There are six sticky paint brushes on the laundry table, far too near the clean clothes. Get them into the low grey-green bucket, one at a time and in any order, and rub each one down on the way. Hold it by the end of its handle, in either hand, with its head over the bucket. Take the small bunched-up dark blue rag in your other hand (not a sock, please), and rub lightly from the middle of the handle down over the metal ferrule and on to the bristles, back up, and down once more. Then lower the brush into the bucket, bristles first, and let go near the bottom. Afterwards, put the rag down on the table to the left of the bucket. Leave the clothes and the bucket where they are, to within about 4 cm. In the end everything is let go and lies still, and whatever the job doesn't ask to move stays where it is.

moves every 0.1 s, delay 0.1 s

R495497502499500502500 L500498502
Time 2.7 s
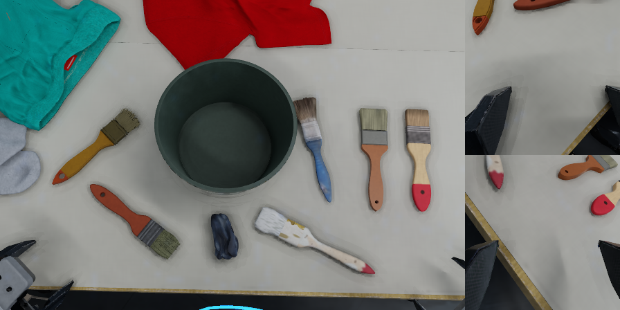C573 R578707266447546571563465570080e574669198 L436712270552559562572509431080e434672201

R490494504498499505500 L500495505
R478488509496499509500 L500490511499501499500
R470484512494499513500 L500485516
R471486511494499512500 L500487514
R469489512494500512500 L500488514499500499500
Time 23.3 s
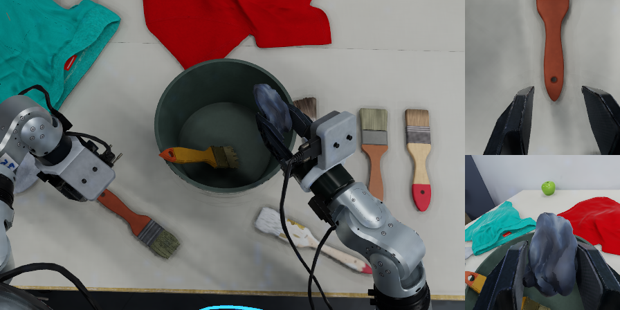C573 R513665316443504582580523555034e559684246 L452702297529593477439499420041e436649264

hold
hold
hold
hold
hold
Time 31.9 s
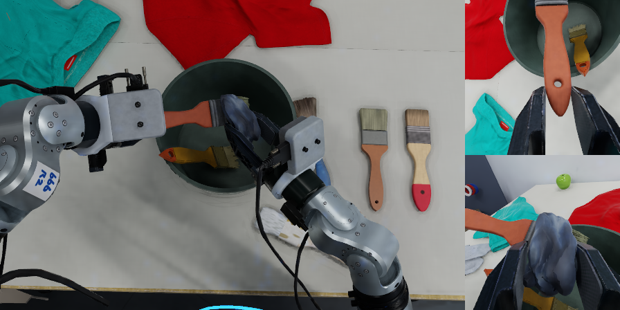C573 R502667313438505578576528559034e553685248 L474661308545583533515530406020e431631255

R466485489 L501501500501502493490
R466485489 L501501500501502493490
R470486491 L501500500501502493490
R474488492 L501500500501501493490
R483491496 L500500500500501494490
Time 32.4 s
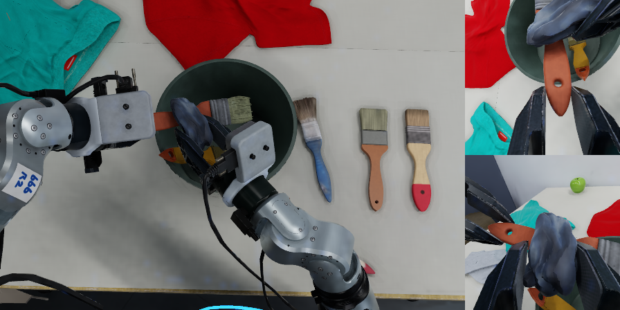C573 R487662309437504578575527560034e542685253 L474662308553578533515530406020e429633253

R488493497 L501500500500502493490
R499496501 L501500500501502493490
R506498502 L502499499501502493490
R516502504 L502498499501502493490
R525505508 L502498500501502493490
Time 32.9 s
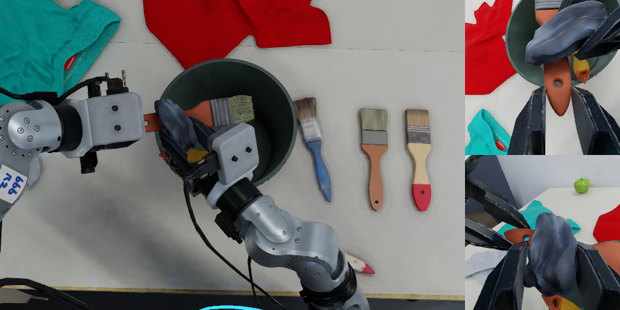C573 R484661308436504577575526561034e540684253 L474663308559574532515529406020e428634251

R533510511 L501498500501501492490
R536511512 L501497500501501492490
R537512513 L501496500501501492490
R535512513 L500496502502501492490
R532510513502502502490 L500497501502501492490
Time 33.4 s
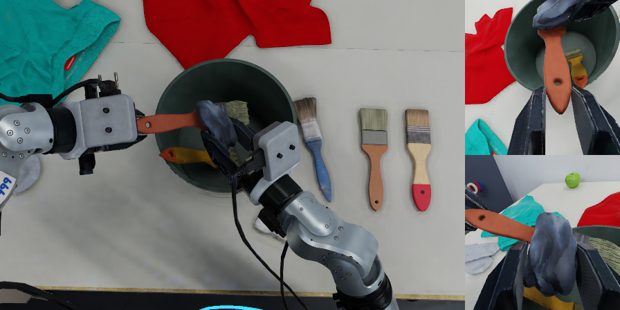C573 R497668311436506576575527561034e551686248 L474663307566568531514529405021e427635250

R530507512503502502490 L500498501502501493490
R521500509503501502490 L501498500501501493490
R515496507503501501490 L500499500500501493490
R511491505503502501490 L501501500498499496490
R510490504503502501490 L503503501497498499490
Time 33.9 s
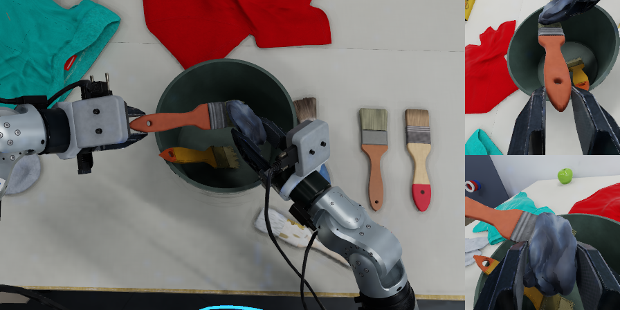C573 R506673313436506576574528561034e558686244 L474663308572562530514530406020e427636250

R512486502503502501490 L507510502493496503490
R514481501503501501490 L510517502489494507490
R516477500503501502490 L511522502486492511490
R517475500503501502490 L510526502484490513490
R515476500503501502490 L509527501484489514490
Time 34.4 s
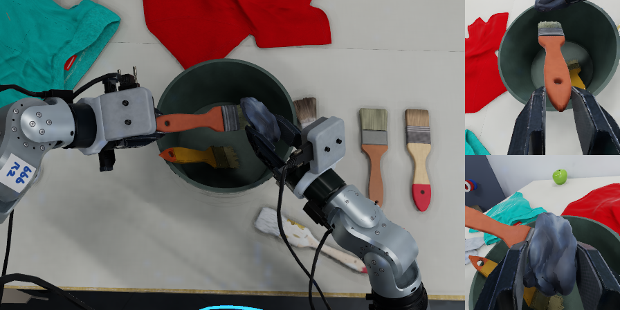C573 R511671313437507577575528559034e560684244 L480666309566570527516521404020e430636255

R513478500504501502490 L508527501484489514490
R508482501504501502490 L506525500485489514490
R505485501504501502490 L504522501487489513490
R503488501503500501490 L500518501490490510490e516504515
R504488502504501501490 L500515500491492508490e514505512
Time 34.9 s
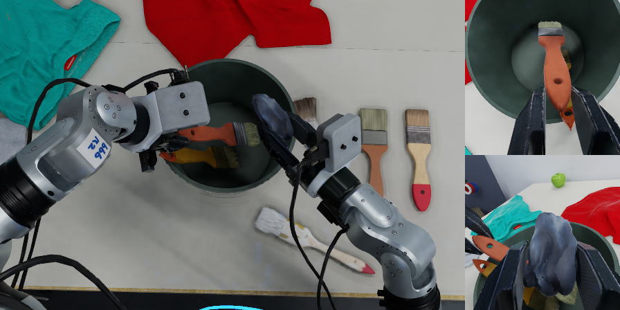C573 R514667313437507577575528559034e562683245 L487675308549586518524507403020e440635265

R503489502504501501490 L499511501493493507490
R503489502504501502490 L499510500494494506490
R503490502503501501490 L499509500495495506490
R502493501 L499508500495495506490
R501497500 L500508501495495506490
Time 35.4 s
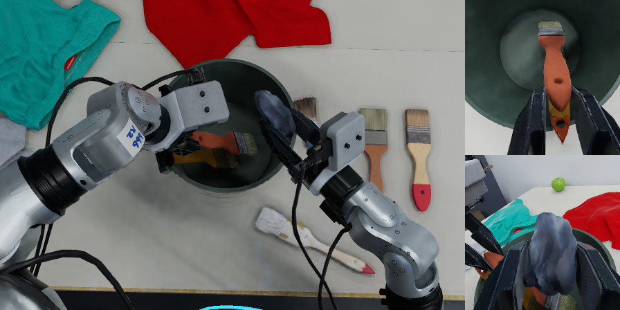C573 R514665313437504578575527560034e562682245 L490678308540591513530500405020e446636270

L499509501495495506490
L497507500497496504490
L495504500498497503490
L495502500
L496502500
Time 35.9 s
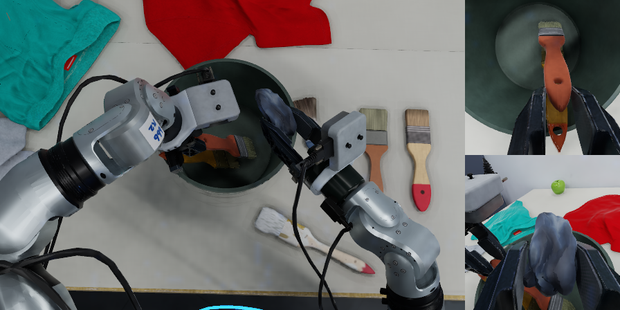C573 R514664313437504578575527560034e562682246 L491680308536593511533498406020e449636272

L496502500
L496502500
L497502500
L498501500
hold
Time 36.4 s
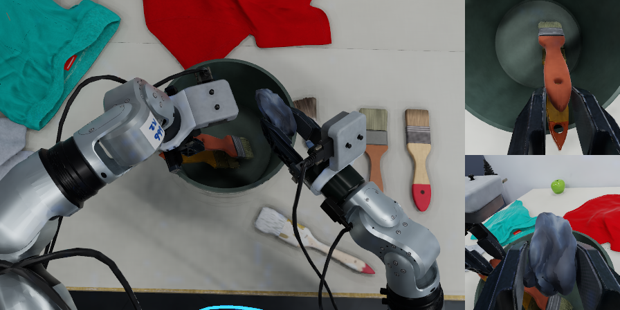C573 R514664313437504578575527560034e562682246 L490680308534593510534498406020e449636272

hold
hold
hold
L500500500500500500522
L500500500500500500522
L500500500500500500517
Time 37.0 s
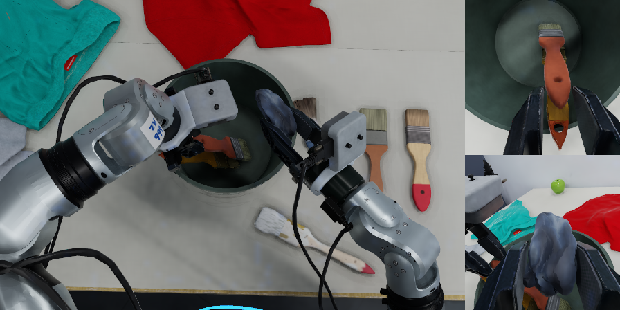C573 R514664313437504578575527560034e562682246 L490681308534593510534498406031e449636272

hold
hold
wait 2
R497501497499499500490 L498498503502498499500
R495503494499498499490 L496496506504496498500
R487506487497496497490 L493492512507492495500
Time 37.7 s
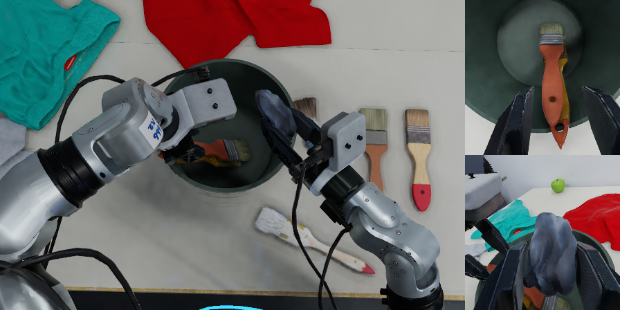C573 R514665313437504577575527560033e562682246 L489680309534593513536500407041e449636271

R481509481495495496490 L490491514508489493500
R475510476494493495490 L488490515509487491500
R474509474495493495490 L487489515510486490500
R473509474495494494490 L486490512511485490500
R473509473496494494490 L485491510511484490500
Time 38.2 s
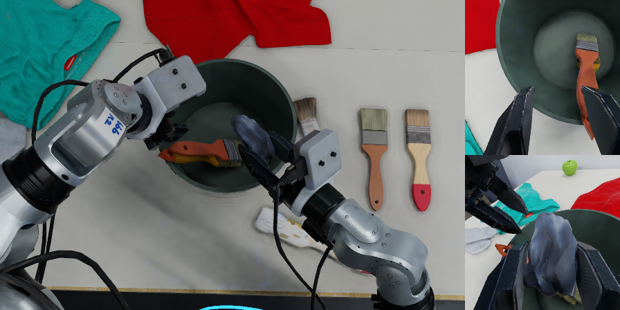C573 R506668305433514573573527562033e560683246 L482676316538586533555508417041e443639268

R473510474496495494490 L485492506511485491500
R473511475496495494490 L485493505511485491500
R472511476497496494490 L484494502511485491500
R473511477497497493490 L483495500512484490500e480511478
R474512478497498493490 L483495498512484490500e480509474
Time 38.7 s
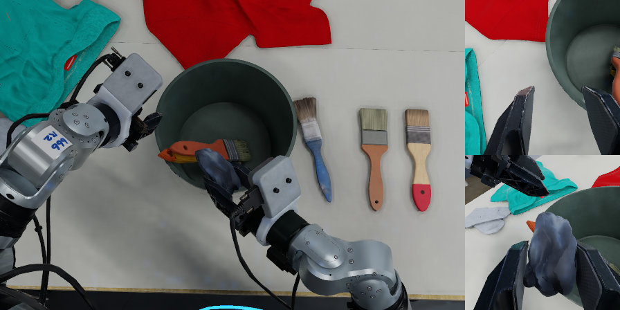C573 R495673295431524569573524564033e553685248 L472676319535575556576512436041e434646262

R474514479498499493490 L484497496512484490500
R474516482498500493490 L484500494511484490500
R475516485499502493490 L481500494511483491500
R476520489499504493490 L480499493512483491500
R477521491500505493490 L479500492512483492500
